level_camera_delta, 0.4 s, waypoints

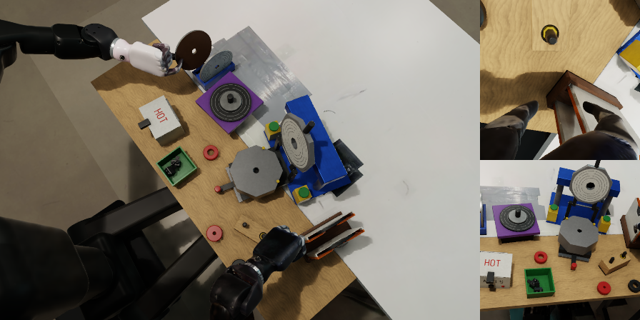R 97 805 18, 27 96 5, 42 -17 89, 44, tips -19 77 183, -19 137 191, -27 87 128, -44 92 126, -64 97 121. L -175 797 520, 77 37 51, 57 -6 -82, 6, tips -2 110 161, -4 144 167, 13 111 115, 30 104 112, 46 110 111. Camera 917, -1 96 27, 100 1 0

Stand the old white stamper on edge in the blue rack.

R500500500500500500506t500501500i500500500 L525507505520500505494t500500500
